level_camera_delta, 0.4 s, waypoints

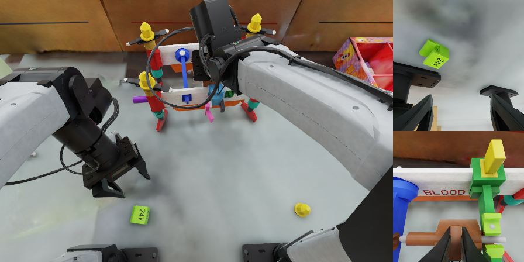R 38 386 381, -4 70 71, 100 -2 9, 10. L -138 429 81, 34 88 -34, 80 -9 59, 61. Camera 553, 0 90 43, 100 0 0

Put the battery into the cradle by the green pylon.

R488498499501497502490 L500500500500500500501
